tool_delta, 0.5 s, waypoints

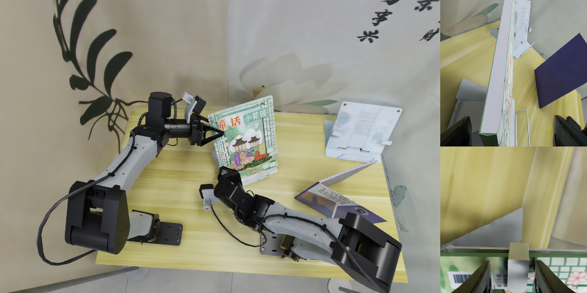R 26 794 238, -29 60 74, -22 -80 56, 34. L -1 667 342, 95 28 14, 29 -61 -73, 61. Camera 863, 2 92 39, 100 -2 0

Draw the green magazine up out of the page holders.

R499499499501499500501 L500500500500500500501
